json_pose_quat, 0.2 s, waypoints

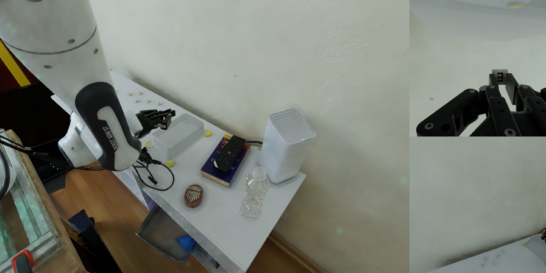R 512 -68 127, 97 8 -23, -10 99 -9, 18. Camera 191 -573 577, 50 51 -70, 70 -72 -3
{"arm": {"position": [0.512, -0.068, 0.127], "rotation": [0.619, -0.067, 0.782, -0.002], "gripper": 0.018}}

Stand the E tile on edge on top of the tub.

{"arm": {"position": [0.509, -0.066, 0.108], "rotation": [0.615, 0.001, 0.788, 0.002], "gripper": 0.000}}
